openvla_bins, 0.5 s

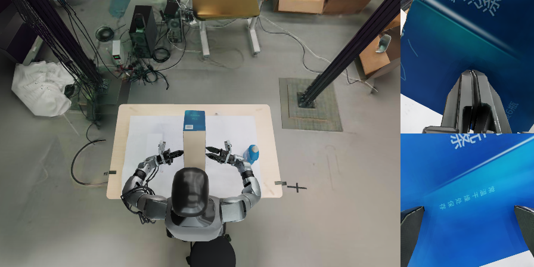R 37 91 1040, -94 -33 -8, 2 -27 96, 82. L -88 94 1040, 95 -32 -3, 6 26 -96, 0. Camera 1191, 2 -37 -93

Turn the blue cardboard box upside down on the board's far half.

123 125 147 88 124 148 255 128 125 145 90 130 102 0
